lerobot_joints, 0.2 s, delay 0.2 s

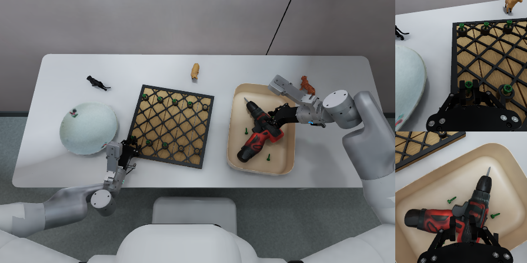R joints 48 68 -39 -105 27 61 61, 439 -267 172, 29 41 -87, 81 -58 0, 21. L joints -60 72 123 -123 -59 -30 52, 392 232 55, 93 -17 -33, -18 -98 0, 11. Camera 138 -9 909, 32 -1 -95, 0 -100 1
{"right_j1.pos": 47.7, "right_j2.pos": 68.1, "right_j3.pos": -38.7, "right_j4.pos": -104.7, "right_j5.pos": 27.2, "right_j6.pos": 60.6, "right_j7.pos": 61.4, "right_grip.pos": 29, "left_j1.pos": -60.3, "left_j2.pos": 72.5, "left_j3.pos": 122.7, "left_j4.pos": -122.7, "left_j5.pos": -58.7, "left_j6.pos": -30.0, "left_j7.pos": 52.3, "left_grip.pos": 16}

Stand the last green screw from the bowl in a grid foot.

{"right_j1.pos": 47.7, "right_j2.pos": 68.1, "right_j3.pos": -38.7, "right_j4.pos": -104.7, "right_j5.pos": 27.2, "right_j6.pos": 60.6, "right_j7.pos": 61.4, "right_grip.pos": 28, "left_j1.pos": -60.5, "left_j2.pos": 72.6, "left_j3.pos": 122.8, "left_j4.pos": -122.5, "left_j5.pos": -59.1, "left_j6.pos": -29.5, "left_j7.pos": 51.9, "left_grip.pos": 37}
